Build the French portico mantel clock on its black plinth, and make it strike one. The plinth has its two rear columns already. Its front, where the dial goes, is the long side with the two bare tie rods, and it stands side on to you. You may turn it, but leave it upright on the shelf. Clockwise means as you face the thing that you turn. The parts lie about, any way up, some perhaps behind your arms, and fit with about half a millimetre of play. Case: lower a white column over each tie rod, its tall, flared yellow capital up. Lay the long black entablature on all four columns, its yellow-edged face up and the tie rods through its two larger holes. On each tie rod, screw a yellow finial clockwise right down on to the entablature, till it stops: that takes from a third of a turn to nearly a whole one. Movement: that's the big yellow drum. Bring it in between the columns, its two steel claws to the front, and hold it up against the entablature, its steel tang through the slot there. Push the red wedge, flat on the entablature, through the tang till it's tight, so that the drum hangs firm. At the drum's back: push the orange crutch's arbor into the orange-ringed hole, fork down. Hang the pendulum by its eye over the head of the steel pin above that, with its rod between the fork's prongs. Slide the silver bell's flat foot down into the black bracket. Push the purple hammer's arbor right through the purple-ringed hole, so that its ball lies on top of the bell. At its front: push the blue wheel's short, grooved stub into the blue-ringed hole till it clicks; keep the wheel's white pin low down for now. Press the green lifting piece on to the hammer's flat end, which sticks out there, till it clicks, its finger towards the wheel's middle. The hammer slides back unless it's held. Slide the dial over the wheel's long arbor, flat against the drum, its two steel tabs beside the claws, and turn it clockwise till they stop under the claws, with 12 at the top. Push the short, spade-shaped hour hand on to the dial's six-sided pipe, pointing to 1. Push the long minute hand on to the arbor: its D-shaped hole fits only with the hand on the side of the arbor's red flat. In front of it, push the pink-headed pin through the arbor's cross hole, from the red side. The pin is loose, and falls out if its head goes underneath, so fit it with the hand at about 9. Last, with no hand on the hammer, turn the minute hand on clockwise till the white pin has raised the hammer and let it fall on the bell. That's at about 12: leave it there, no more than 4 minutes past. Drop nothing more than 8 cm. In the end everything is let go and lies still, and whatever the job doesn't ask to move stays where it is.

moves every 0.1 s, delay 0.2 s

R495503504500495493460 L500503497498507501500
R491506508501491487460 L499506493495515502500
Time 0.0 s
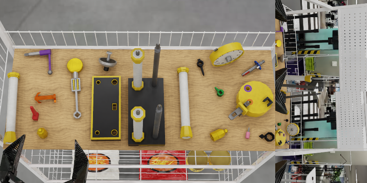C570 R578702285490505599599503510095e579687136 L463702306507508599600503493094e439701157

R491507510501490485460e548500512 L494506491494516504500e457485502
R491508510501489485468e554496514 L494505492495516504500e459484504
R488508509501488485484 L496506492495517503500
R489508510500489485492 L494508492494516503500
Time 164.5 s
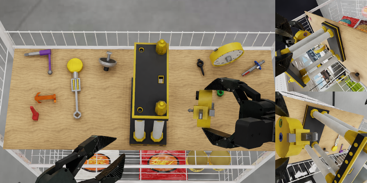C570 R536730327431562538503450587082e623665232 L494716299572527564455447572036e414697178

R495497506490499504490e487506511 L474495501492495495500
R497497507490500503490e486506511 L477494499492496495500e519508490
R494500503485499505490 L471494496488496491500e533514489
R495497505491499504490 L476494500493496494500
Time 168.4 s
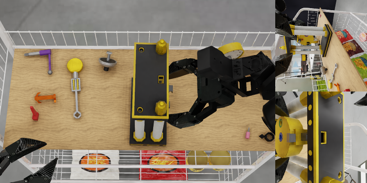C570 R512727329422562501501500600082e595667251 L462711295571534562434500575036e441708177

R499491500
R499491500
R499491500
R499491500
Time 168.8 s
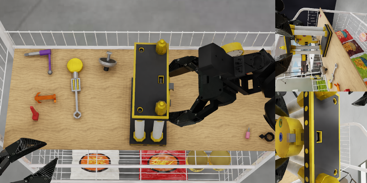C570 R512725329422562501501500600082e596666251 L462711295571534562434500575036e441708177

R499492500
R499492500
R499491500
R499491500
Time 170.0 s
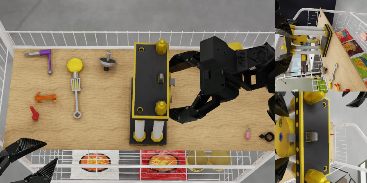C570 R512719329422562501501500600082e599664252 L462711295571534562434500575036e441708177

hold
hold
hold
L498503501504504507500
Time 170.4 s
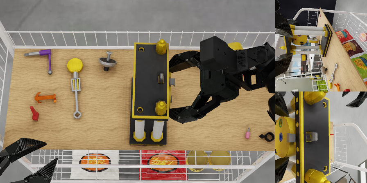C570 R512719329422562501502500600082e599664252 L462711295571534562434500575036e440707177

L496507503507508513500
L495510503507509515500
L495510504507508515500
L495510503507508515500
L495510504507509515500
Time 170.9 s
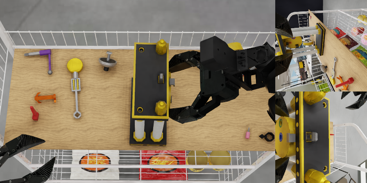C570 R512719329422562501502500600082e599664252 L460713297570541558444481581036e434706178

L495509504507509515500
L494509504507508515500
L495509504507508515500
L495509504507508515500
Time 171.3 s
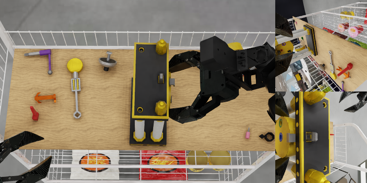C570 R512719329422562501502500600082e599664252 L458717298567551554461461584036e426703180

L494509504508509515500
L494509504508509515500
L494510504507508515500
L495509504507508515500
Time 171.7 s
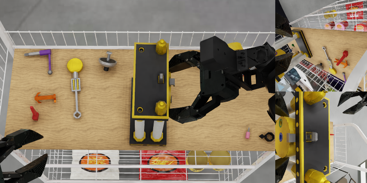C570 R512719329422562501502500600082e599664252 L456720300561560552483445582036e419700182

L495508504507509515500
L494508504507509515500
L494509505507508515500
L495509504507508515500
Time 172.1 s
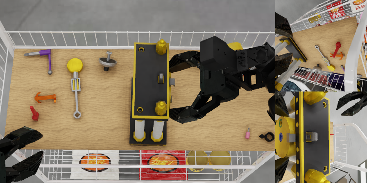C570 R512719329422562501502500600082e599664252 L454724302553567552507436576036e413697184

L495508504508509515500
L494508504508509515500
L494509504507508515500
L495508504507508515500
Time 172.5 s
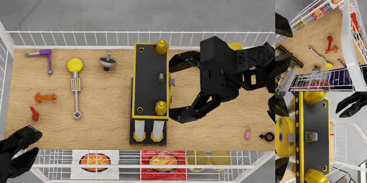C570 R512719329422562501502500600082e599664252 L452727304543572554531432566036e408693186

L495508504507509515500
L495507504507509515500
L495507504507508515500
L496507504508509515500
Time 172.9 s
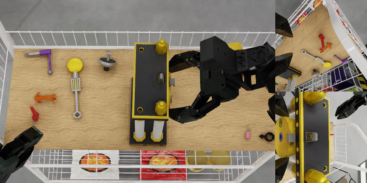C570 R512719329422562501502500600082e599664252 L449731306533575557554436554036e405690188

L497507504508509515500
L496507503507509515500
L497506503507509514500
L496506504508509514500
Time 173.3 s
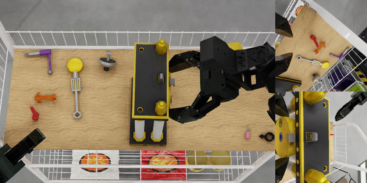C570 R512719329422562501502500600082e599664252 L447734307522575562574446539036e402687189

L497507503507509515500
L496508503507509515500
L497507504508509515500
L496507503507509515500
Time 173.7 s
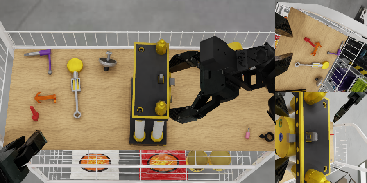C570 R512719329422562501502500600082e599664252 L444737310514572568589461524036e400685190

L498507502507509514500
L496507503507508515500
L498509503507509515500
L498508504507509514500
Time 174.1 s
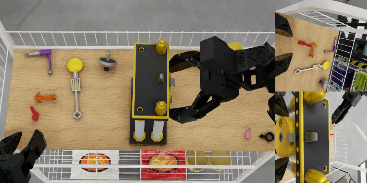C570 R512719329422562501502500600082e599664252 L442740312507567574598481508036e399683190

L498508505504505509500
L498508505502502504500
L499505507
L499506505500501501500
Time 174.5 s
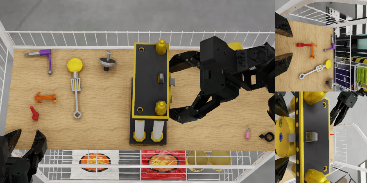C570 R512719329422562501502500600082e599664252 L441743314503562579600498498036e398683191

L499505506
L499506505501501502500
L499505504
L500503501
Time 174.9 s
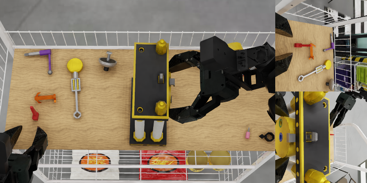C570 R512719329422562501502500600082e599664252 L441745316503561579600500496036e399684193

hold
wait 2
L501506508
L502512515
L501513515
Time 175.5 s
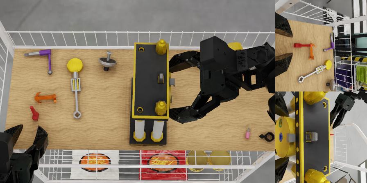C570 R512719329422562501502500600082e599664252 L441746317503560580600501496036e400685194

L499512514
L499509511
L499506507
L499504504
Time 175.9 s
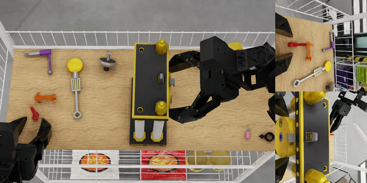C570 R512719329422562501502500600082e599664252 L442750323503560580600501496036e404688198

L500503503
L500502502
hold
L499501501500500500472
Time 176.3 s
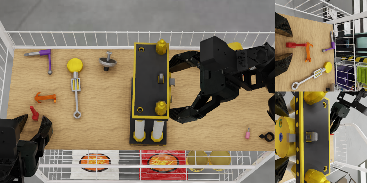C570 R512719329422562501502500600082e599664252 L442752325503561580600501496036e405689200

L500501500500500500472
L500500500500500500479
L500500500500500500493
hold
